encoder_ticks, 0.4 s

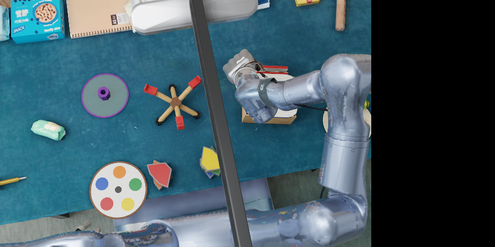R joints 95 -58 8 -113 52 51 -95, 379 -186 167, -37 -24 -90, 88 24 -42, 31, tips -10 101 120, -23 124 146, -30 85 92, -45 83 82, -60 78 70. L joints -7 -67 11 -81 163 44 139, 84 290 34, 88 -43 -19, -36 -37 -86, 32, tips -2 92 117, 16 119 144, 19 66 66, 34 65 59, 50 71 53. Camera -5 43 1221, 28 -4 -96, -15 -99 0
3127,1391,2145,758,2640,2632,962,31,-10,101,120,-23,124,146,-30,85,92,-45,83,82,-60,78,70,1972,1289,2170,1128,3901,2546,3634,32,-2,92,117,16,119,144,19,66,66,34,65,59,50,71,53

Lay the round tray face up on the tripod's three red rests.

3127,1391,2145,758,2640,2632,962,37,-10,101,120,-23,124,146,-30,85,92,-45,83,82,-60,78,70,1993,1260,2129,1116,3868,2420,3928,28,-2,92,117,16,119,144,19,66,66,34,65,59,50,71,53
